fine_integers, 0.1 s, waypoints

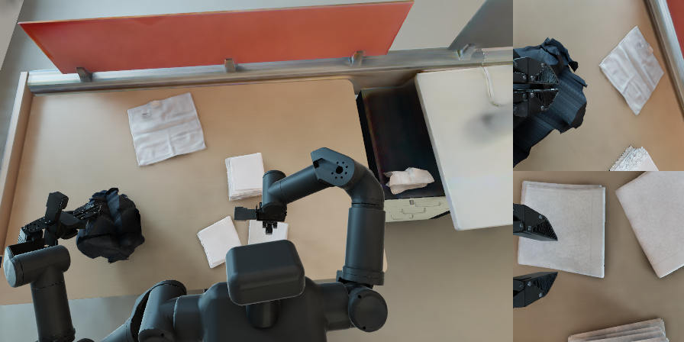R 297 -54 163, 1 0 -100, 99 -11 1, 45. L 341 539 364, 54 -31 -78, -50 -86 -1, 9. Camera 47 8 1441, 34 -2 -94, -6 -100 0
29665,-5354,16336,23335,20892,94,4475,34127,53888,36379,27239,-7443,9542,913

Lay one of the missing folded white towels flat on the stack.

29552,-5289,16182,23478,20819,114,4580,34127,53895,35993,27289,-7360,9421,0
